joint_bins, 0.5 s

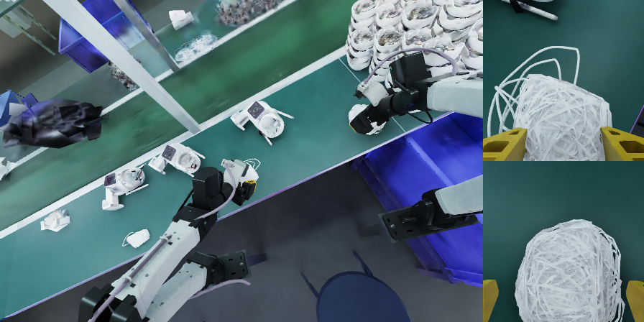R joints -6 89 45 -20 -15 -28, 337 -302 57, 44 23 -87, 43 -90 -2, 93. L joints -28 67 23 -2 14 12, 246 135 80, 48 -53 -70, -73 -69 2, 45. Camera 6 6 719, 43 18 -89, -22 -93 -29

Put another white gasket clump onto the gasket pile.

133 110 153 86 142 152 255 78 175 158 149 92 97 1
